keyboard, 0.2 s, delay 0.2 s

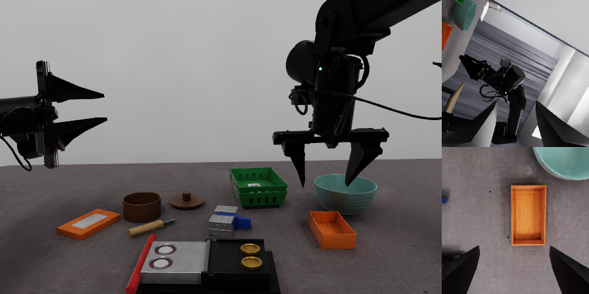R 167 194 585, 2 97 24, 100 -3 0, 69. L -194 81 605, 96 -7 26, -18 -88 43, 38. Camera 307, 0 23 97, 100 0 0

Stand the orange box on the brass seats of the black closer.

R> d5 f12 w3
